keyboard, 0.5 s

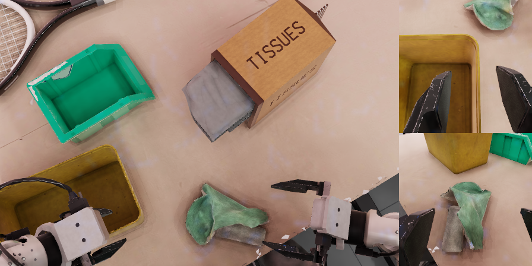R 113 757 67, -94 30 18, 19 0 98, 82. L -125 729 46, 65 69 34, 43 4 -90, 41. Camera 840, 0 97 25, 100 0 0

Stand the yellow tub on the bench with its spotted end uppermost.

R> a18 f27 s1 k1 q1 l5 L> d8 f16 w3 i1 e1 l2 x1
